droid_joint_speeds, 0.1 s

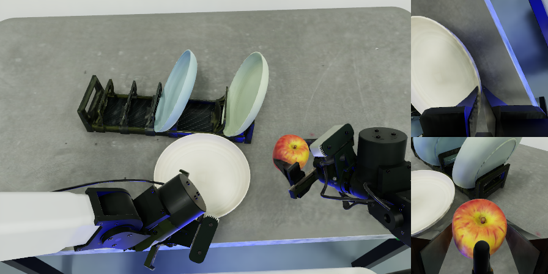R joints 9 56 16 8 -24 -15, 279 -189 87, 69 52 -51, 60 -80 1, 67. L joints -66 86 44 -23 -18 56, 180 33 37, 42 -24 -88, -77 41 -48, 4. Camera -44 -7 610, 58 -2 -82, -4 -100 0

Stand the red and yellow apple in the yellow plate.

[0.00, 0.00, 0.00, 0.00, 0.00, 0.00, 0.69, -0.01, 0.02, 0.00, 0.02, 0.00, -0.01, 1.00]
